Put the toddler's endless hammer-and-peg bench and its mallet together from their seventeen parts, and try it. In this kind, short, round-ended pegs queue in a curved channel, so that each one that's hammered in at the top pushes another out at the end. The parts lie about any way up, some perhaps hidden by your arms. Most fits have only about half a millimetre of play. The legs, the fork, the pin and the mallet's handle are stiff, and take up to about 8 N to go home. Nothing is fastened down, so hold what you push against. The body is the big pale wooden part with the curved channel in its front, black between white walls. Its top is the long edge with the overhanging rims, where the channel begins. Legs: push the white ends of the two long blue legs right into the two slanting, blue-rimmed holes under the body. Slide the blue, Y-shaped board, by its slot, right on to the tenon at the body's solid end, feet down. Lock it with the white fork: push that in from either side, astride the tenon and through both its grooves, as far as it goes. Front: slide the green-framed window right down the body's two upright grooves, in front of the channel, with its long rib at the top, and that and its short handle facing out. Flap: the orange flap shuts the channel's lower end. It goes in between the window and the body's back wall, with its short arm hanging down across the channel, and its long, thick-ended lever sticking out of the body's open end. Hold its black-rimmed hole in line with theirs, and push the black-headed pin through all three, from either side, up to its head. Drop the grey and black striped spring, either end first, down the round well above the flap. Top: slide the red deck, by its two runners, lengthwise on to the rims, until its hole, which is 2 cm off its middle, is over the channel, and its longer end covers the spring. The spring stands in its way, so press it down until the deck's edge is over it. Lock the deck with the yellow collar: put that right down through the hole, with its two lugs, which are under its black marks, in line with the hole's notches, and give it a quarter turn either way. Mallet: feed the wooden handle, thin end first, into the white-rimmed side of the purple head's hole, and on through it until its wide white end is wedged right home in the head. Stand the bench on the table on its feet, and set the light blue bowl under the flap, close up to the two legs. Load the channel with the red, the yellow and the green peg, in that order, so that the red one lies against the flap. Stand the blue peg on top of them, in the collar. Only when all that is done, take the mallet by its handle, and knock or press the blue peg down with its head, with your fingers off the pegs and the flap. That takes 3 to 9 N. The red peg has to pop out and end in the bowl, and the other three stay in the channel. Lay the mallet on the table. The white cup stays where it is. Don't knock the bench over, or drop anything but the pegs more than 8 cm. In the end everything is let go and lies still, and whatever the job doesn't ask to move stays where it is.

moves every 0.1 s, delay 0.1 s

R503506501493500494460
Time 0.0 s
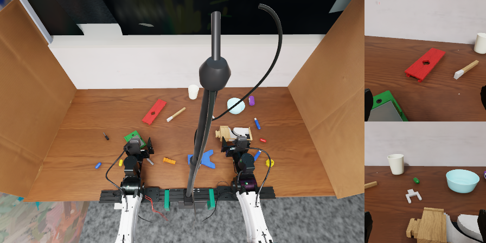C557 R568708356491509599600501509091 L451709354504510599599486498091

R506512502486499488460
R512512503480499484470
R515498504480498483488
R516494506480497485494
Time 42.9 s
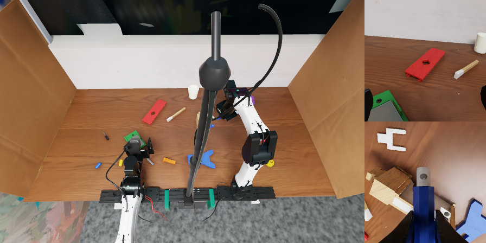C557 R550703383486597518551522417016 L451709354504510599599486498091

R407474491485504523490
R417487481480501523490
R427496475477498523490
R448508480479498520490
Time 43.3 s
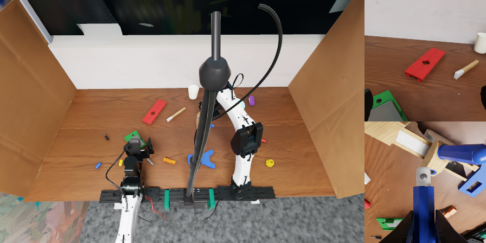C557 R527703375472596492549507413016 L451709354504510599599486498091

R463515487482498517490
R483521499491500511490
R498527505496501506490
R499516508501501505490
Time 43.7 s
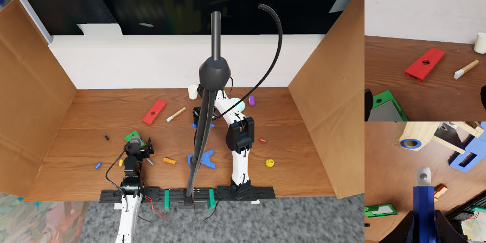C557 R522713370466591475550495413016 L451709354504510599599486498091

R498503509502501505490
R494495509503501505490
R492493509504501505490
R492493509503501505490
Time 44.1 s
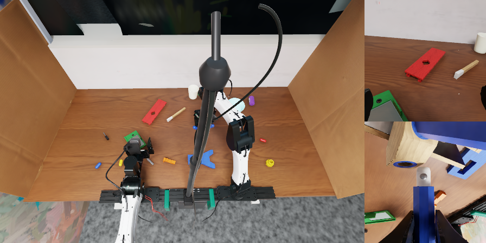C557 R524716370466590474549494413016 L451709354504510599599486498091

R492493509503501505490
R493493508503501504490
R494494508503501504490
R496494506503501502490
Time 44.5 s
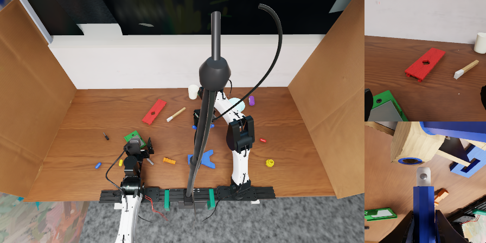C557 R522715372463590476549497413016 L451709354504510599599486498091

R498496504
R499497502
R500498501
hold
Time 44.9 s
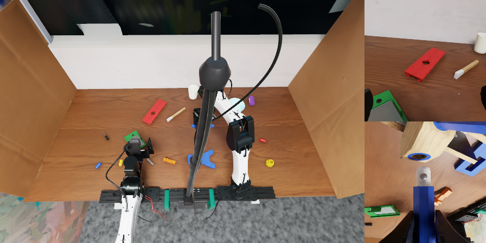C557 R522714372462590477549499413016 L451709354504510599599486498091

hold
hold
R502501502499500501490
R503504504
R503504504
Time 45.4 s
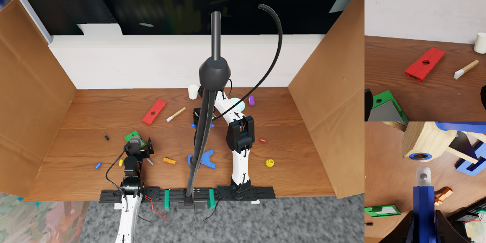C557 R522714373461589478548499412016 L451709354504510599599486498091

R502505501
R500504500
R500503499
R500503499
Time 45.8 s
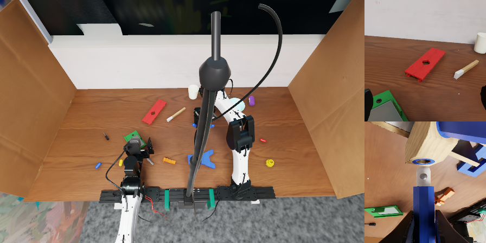C557 R522714374461589478548499412016 L451709354504510599599486498091

R500503499
R500503499
R500502499
hold
hold
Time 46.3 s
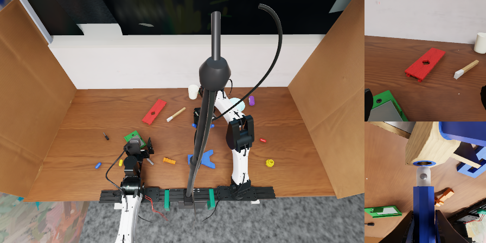C557 R522715374461589477549499413016 L451709354504510599599486498091

hold
R502502500
R503505501
R504507500499500501490
R504509500
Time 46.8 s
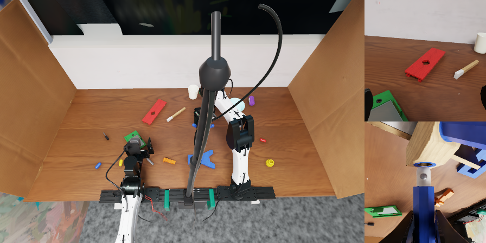C557 R523715375460589478549500413016 L451709354504510599599486498091

R503508498
R503509496497500500490
R502508495497500500490
R502508495497500499490
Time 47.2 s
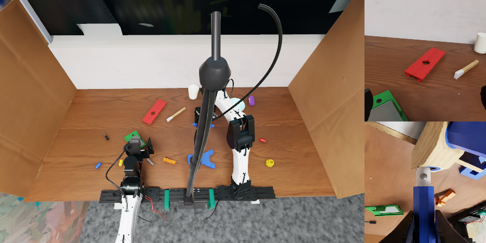C557 R523715375459589478549501413016 L451709354504510599599486498091

R502508495497500499490
R502509495497500499490
R502508495497500499490
R503506497
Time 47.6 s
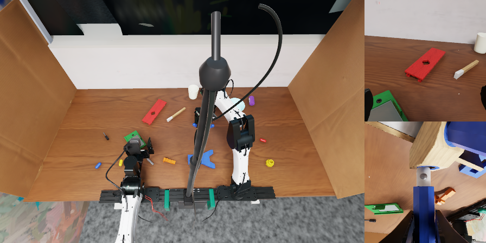C557 R522716374457587476549500413016 L451709354504510599599486498091

R504505498
R504505499499500497490
R504505499499500497490
R504504499499500497490
R504504499
R503504500
R503504501
R503504501
R503504501
R503504501
R503504501
R503504501
R503504501
R501501500
R500499500501500497490
R499496499501500496490
R497494499501500496490
R498494500501500496490
R499494500501501497490
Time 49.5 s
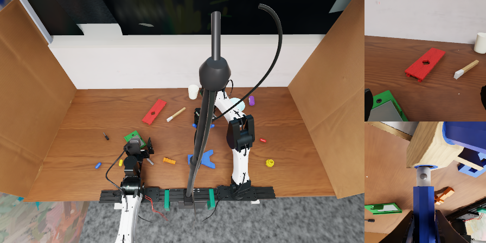C557 R522716374459588476549499413016 L451709354504510599599486498091

R499494501
R498494500
R498494500
R498494500
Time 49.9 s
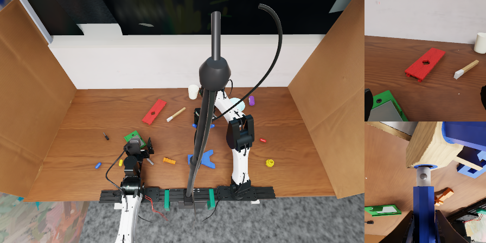C557 R522716374460588476549499413016 L451709354504510599599486498091

R499494501
R498495501
R497495501
R496496501
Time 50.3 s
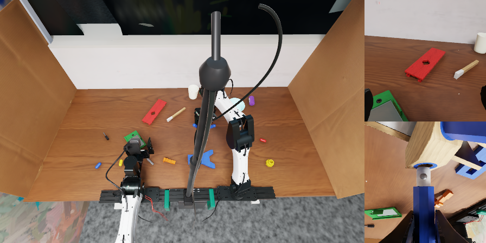C557 R523716374462589476548497412016 L451709354504510599599486498091

R496496501
R496496501
R496496501
R496496501
R496496501
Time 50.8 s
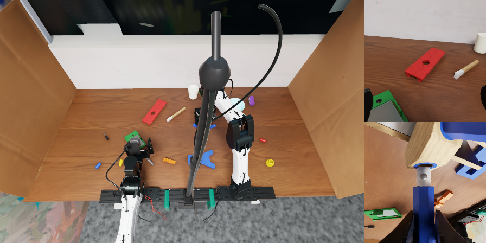C557 R523716374462590477548497412016 L451709354504510599599486498091

R496496500
R497496500
R497497500
R498497500
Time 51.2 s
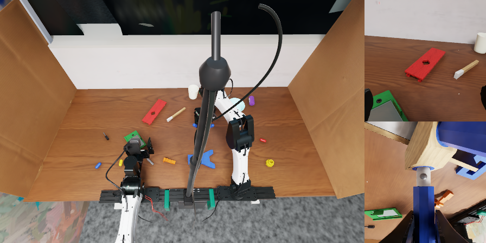C557 R523715374462590477548498412016 L451709354504510599599486498091

R498497500
R498497500
R498498500
R498498499
R499498500
R499499500
hold
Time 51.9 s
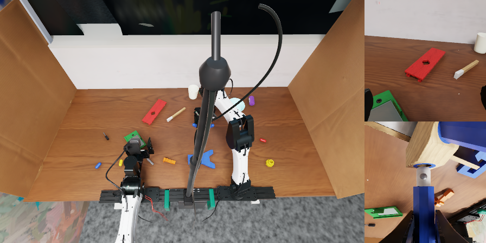C557 R523715374461589477548498412016 L451709354504510599599486498091

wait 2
R501500499
R502500499500500502490
R502500499
R502500497
R501501497
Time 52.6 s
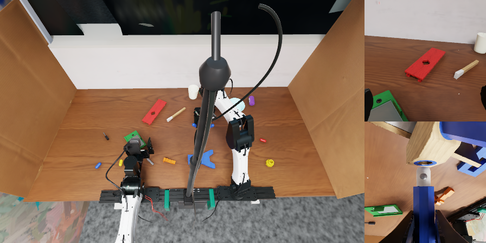C557 R522715374460588476548499412016 L451709354504510599599486498091

R502501497
R502501497
R502501497
R502500498
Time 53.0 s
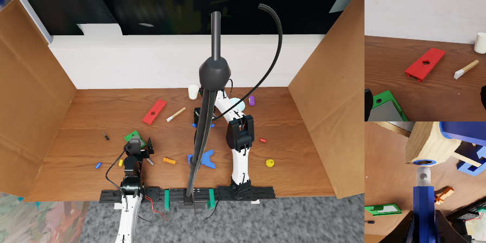C557 R522715374460588476549498413016 L451709354504510599599486498091

R502499499
R502498500
R501498500
hold
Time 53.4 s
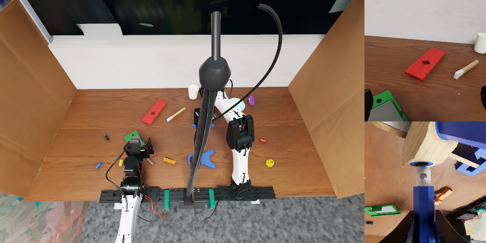C557 R522715373460588476549498413016 L451709354504510599599486498091

hold
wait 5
R501501501
R501501501500500501490
hold
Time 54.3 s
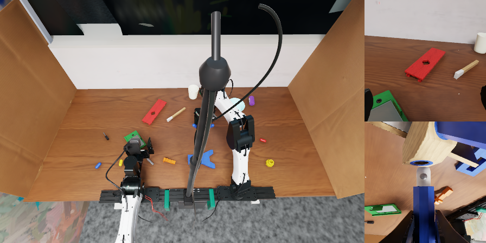C557 R523715374459588476548499413016 L451709354504510599599486498091

hold
hold
hold
R502504501
R504508502
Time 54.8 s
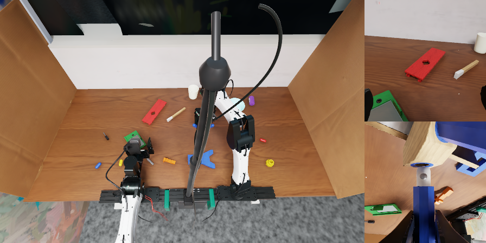C557 R523716374459588476549499413016 L451709354504510599599486498091

R504507502
R503504501
R501502500
R501502500
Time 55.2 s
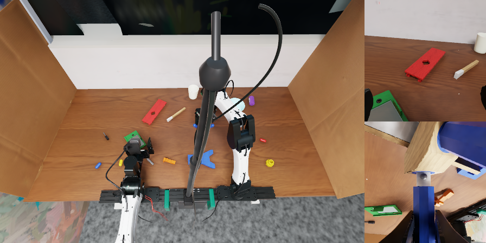C557 R523717374458588476549500413016 L451709354504510599599486498091

R501502500
R501502500
R501502500
R501502500
R501502500
R501502500
R501502500
R501502500
R501502500
R503506501
R505510502
R506513503
R506514503
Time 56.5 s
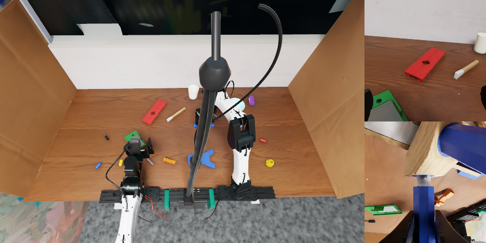C557 R524718375457587476548500412016 L451709354504510599599486498091

R505512502
R503509502
R503508501
R503508501
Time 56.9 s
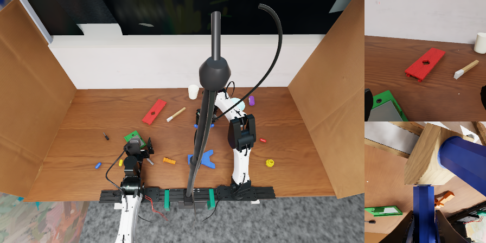C557 R525719375457587476549501413016 L451709354504510599599486498091

R503508501
R502507501
R502507501
R502507501
R502506501
R502506501
R502506501
R502506501
R502506501
R502506501
R502506501
R502506501
R502506501
R501504500
R501501500500500500490
R501501500500500500516
R501501500500500499516
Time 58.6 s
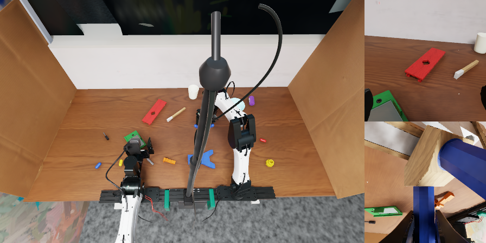C557 R525719375457587477549501413019 L451709354504510599599486498091

R500500500500500500512
R497494499
R496491499
R495491499500500503500
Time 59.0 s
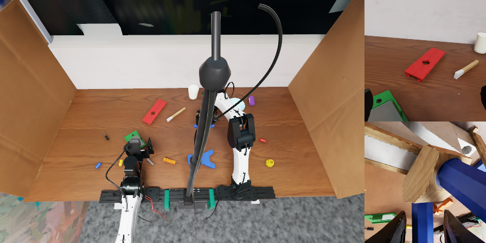C557 R526722375460588476549498413031 L451709354504510599599486498091

R494481497
R493470497
R492457501505498503500
R491449507511496504500
R490440509519494506500
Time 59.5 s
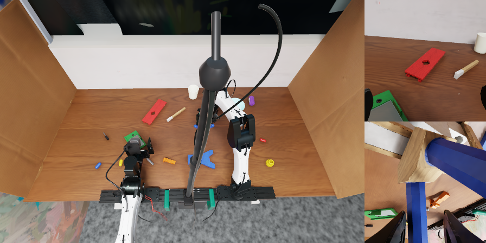C557 R526714375460588476549498413031 L451709354504510599599486498091

R491431510525492506500
R492416505532490506500
R492404501538489506500
R492399493540488506500
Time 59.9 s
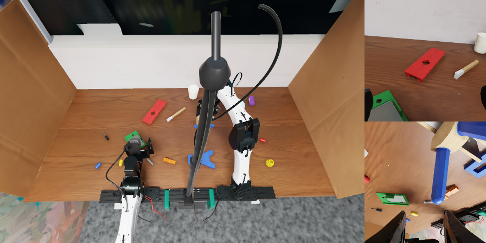C557 R525695380456590497554524419031 L451709354504510599599486498091

R494400486539488506500
R496405477539486505540
R497408470539484504540
R497414460539479503527
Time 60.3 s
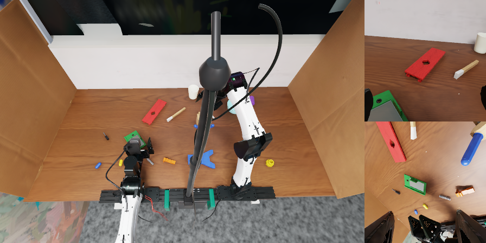C557 R524667376449583524560554441071 L451709354504510599599486498091

R496420452540476502509
R493440445537470500505
R490456442534466498500
R487488442525462495500
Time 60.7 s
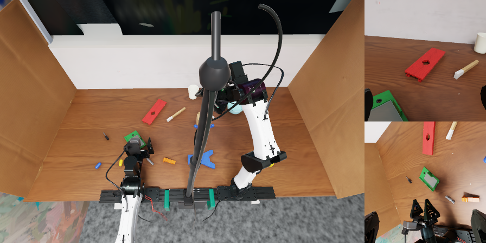C557 R524647362440570540569570482079 L451709354504510599599486498091

R482510445520459494500
R481526446516457494500
R482531444515457495500
R485532441516456498500
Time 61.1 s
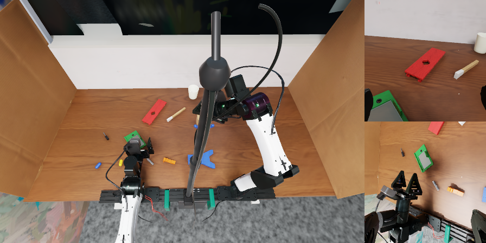C557 R520657347434571524575563519079 L451709354504510599599486498091

R488533440517456500500
R492538443518456501500
R494542447520456501500
R495550461522457500500
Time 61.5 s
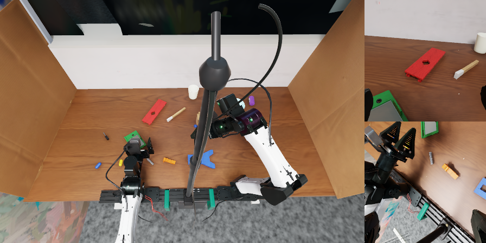C557 R518673332431572505562556556079 L451709354504510599599486498091

R496555474525458499500
R499562493527461496500
R501565504528463495500
R505566516529466492500
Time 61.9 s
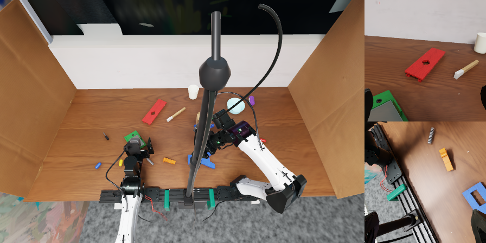C557 R518695329434575496537536586079 L451709354504510599599486498091

R509569524528468490500
R515570527526470488500
R519570525524471487500
R518564517519476489500
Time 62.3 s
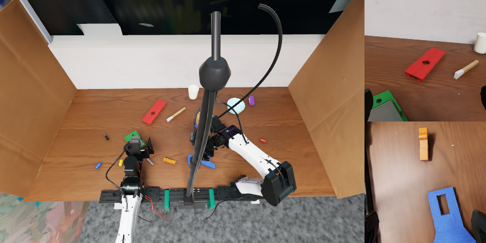C557 R521720338444583499513510599079 L451709354504510599599486498091

R517559511514481491500
R505547502506489495500
R495538497501495498500
R492520495
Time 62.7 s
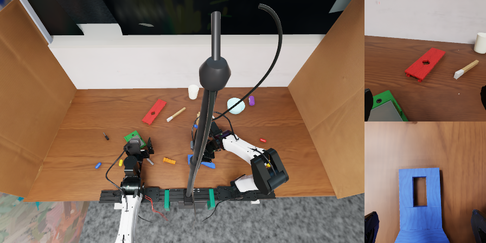C557 R524738342451587502500498600079 L451709354504510599599486498091

R494508493
R494499495
R494498496
R494498495
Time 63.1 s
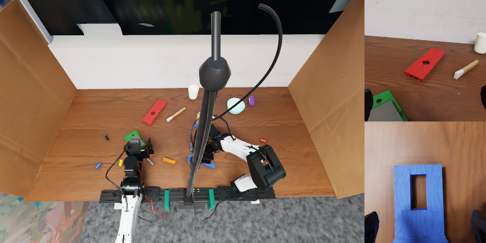C557 R524741342452588501499499600079 L451709354504510599599486498091

R494498495
R495498496
R496498498
R497498498
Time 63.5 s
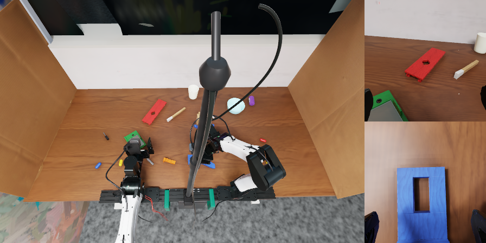C557 R523741341452587500499499600079 L451709354504510599599486498091

R498498499
R498498499
R499498500
hold
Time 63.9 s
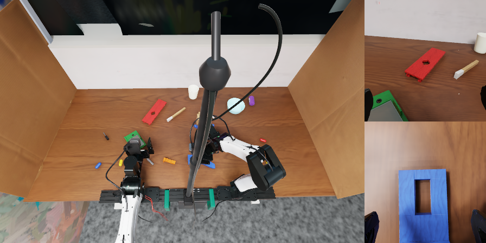C557 R523741341451587499499500600079 L451709354504510599599486498091

hold
hold
R497507500
R493515500
R492523497
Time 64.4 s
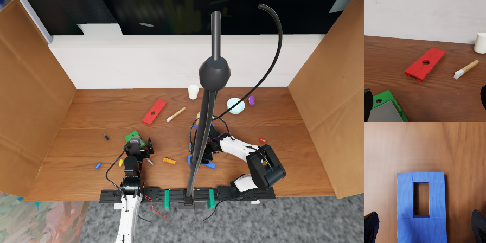C557 R521741342449586502498497600079 L451709354504510599599486498091

R494527495497500498500
R496525496497500498500
R496523497497501498500
R499516497498501497500
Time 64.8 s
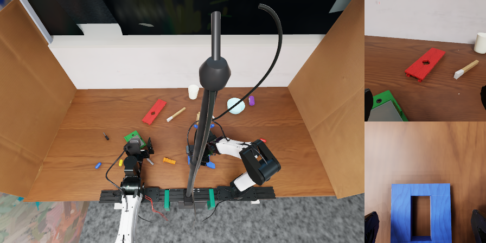C557 R518748341448585500497498600079 L451709354504510599599486498091

R502510497498501497500
R503506499499501498500
R503506500
R503505500
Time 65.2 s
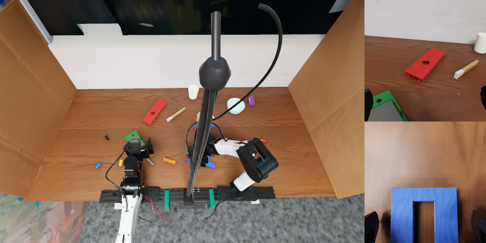C557 R518749340448586500497499600079 L451709354504510599599486498091

R503505500499501497500
R503505500
R502503500
R501502500
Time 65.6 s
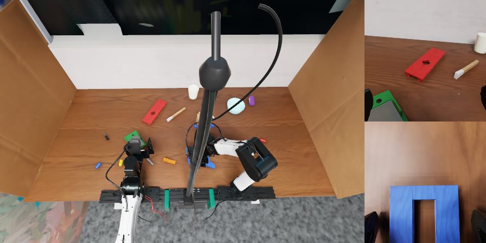C557 R518750340449586499498500600079 L451709354504510599599486498091

R501502500
R501501500500500499462
R501501500500500499462
R502501501500500499482
